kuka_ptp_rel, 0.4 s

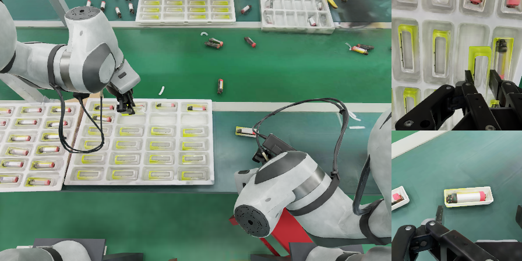R joints -15 4 58 -167 -87 128 -14, 306 -260 56, 58 -49 -65, -63 -77 1, 87. L joints -24 12 8 -138 -8 147 78, 472 228 74, -4 -4 -100, 100 7 -4, 26. Camera 71 1 714, 45 1 -89, 2 -100 0

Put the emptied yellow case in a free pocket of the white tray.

R: PTP_REL {A1 7.67, A2 14.58, A3 -3.82, A4 1.14, A5 -7.63, A6 -20.56, A7 8.18}
R: GRIP(87.6)
L: PTP_REL {A1 -0.76, A2 -0.20, A3 0.58, A4 -2.07, A5 3.61, A6 3.08, A7 0.34}
L: GRIP(0.2)
